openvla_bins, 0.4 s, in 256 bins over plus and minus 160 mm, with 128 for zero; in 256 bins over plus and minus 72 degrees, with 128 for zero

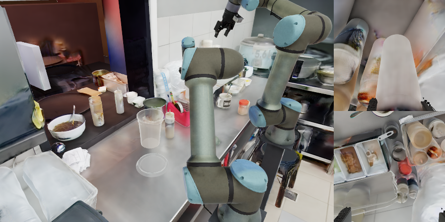R 345 -483 1393, -22 67 71, -82 27 -51, 87. L 156 -217 1452, 12 53 84, -97 -11 21, 45. Camera 732, 0 -88 -48

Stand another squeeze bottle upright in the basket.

128 128 128 128 128 128 255 129 166 152 128 128 128 16
